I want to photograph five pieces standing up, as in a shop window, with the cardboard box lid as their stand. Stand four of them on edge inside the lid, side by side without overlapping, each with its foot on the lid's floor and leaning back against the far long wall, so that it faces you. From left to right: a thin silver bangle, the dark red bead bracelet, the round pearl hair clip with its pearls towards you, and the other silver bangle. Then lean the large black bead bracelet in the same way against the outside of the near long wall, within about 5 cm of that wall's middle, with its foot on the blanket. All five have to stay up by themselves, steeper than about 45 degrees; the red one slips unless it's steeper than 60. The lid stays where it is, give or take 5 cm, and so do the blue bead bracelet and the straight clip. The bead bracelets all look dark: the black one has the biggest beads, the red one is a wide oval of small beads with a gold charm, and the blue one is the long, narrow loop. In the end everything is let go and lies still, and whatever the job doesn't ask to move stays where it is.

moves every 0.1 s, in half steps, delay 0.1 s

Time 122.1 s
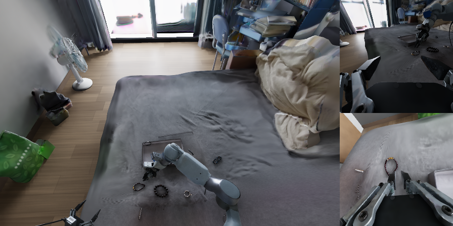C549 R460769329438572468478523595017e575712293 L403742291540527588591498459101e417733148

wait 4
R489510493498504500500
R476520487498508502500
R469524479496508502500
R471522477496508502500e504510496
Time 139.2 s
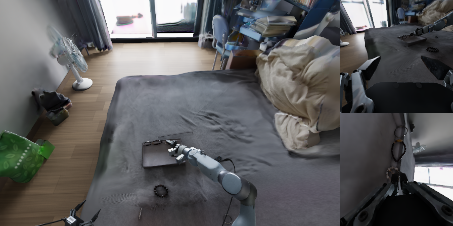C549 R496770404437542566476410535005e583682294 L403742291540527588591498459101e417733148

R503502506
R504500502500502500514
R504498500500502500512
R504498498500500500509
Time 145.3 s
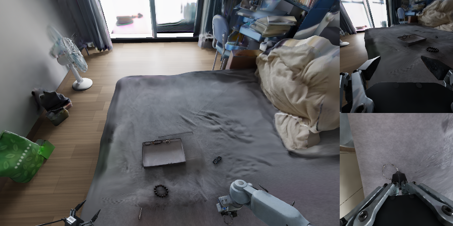C549 R589774282502598481481519596002e635650238 L403742291540527588591498459101e417733148

R498466504
R498488504
hold
hold
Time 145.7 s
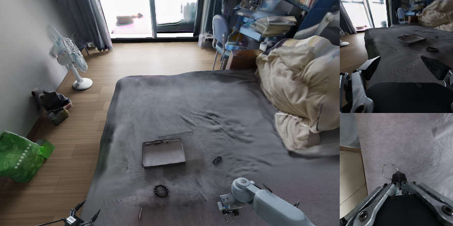C549 R589769282502598482481518596002e635648235 L403742291540527588591498459101e417733148

hold
R486490522508502503499
R473480545517504504499
R457466576525506507499
R446460589529506509499
R443456599533508508499
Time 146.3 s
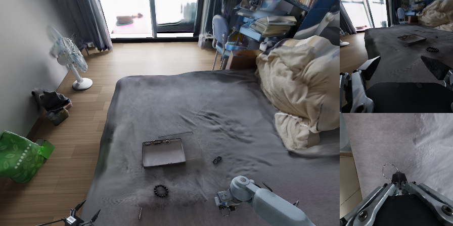C549 R582764293497600495484505599002e635648235 L403742291540527588591498459101e417733148

R441456598533508508499
R441458598533506510499
R441458598531506510499
R443464597531508508499e479488531
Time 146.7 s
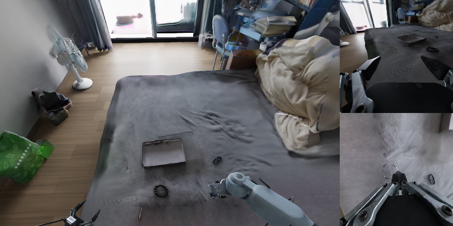C549 R570755313491598519490480598002e634648238 L403742291540527588591498459101e417733148

R441468600533508508499e474486537
R441476598533508508499
R439482600533508508499
R437490600531506510499
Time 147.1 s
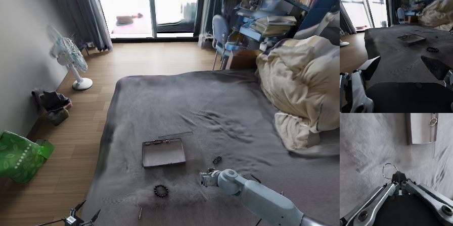C549 R558749334487589543498457590002e630647246 L403742291540527588591498459101e417733148

R437496598531506510499e463510565
R439506600531508510499e456512572
R439512598533508508499
R441522598531508508499
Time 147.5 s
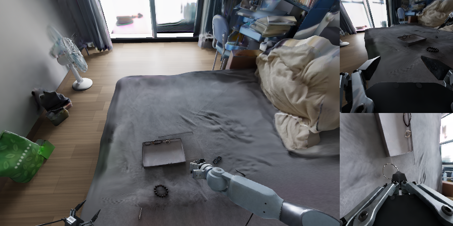C549 R545747356484575564507436576002e623650259 L403742291540527588591498459101e417733148

R439526594529508509499
R441530596529508511499e435552582
R439532596531508510499e425554581
R445534599531510508499
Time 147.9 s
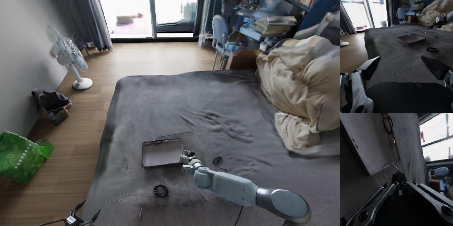C549 R532750376483556581516420558002e612662275 L403742291540527588591498459101e417733148

R447540597529510509499
R453544600525508507499
R461552599521506506499e413576550
R482552587512504503499e428556535
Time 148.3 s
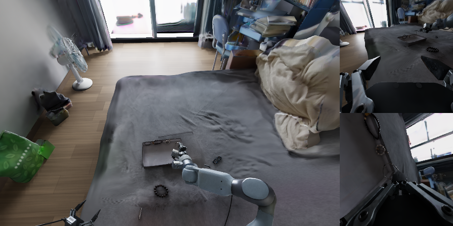C549 R520757396484538591523412541002e597676288 L403742291540527588591498459101e417733148

R496554571
R509530541
R508510515
R504502504
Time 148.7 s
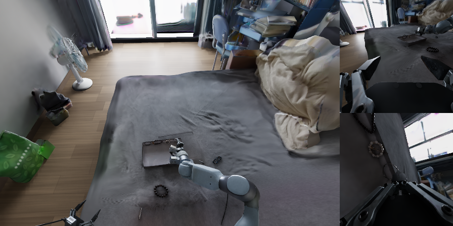C549 R518765407485535593524410537002e587684293 L403742291540527588591498459101e417733148

hold
hold
hold
hold
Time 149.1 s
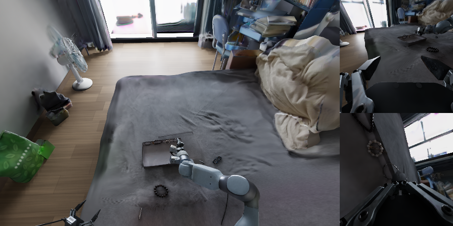C549 R518765407485534593524410537002e587684293 L403742291540527588591498459101e417733148

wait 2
R499506506
R499512510
R499516512
R500516514
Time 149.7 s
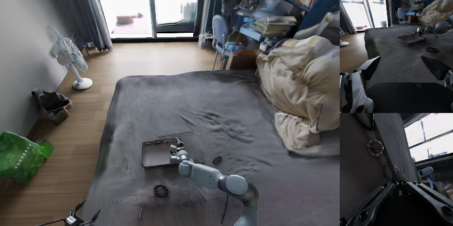C549 R518767409485534593524410537002e586685293 L403742291540527588591498459101e417733148

R499508508
R500504504
R502502498498502500514
R501502494498502500512
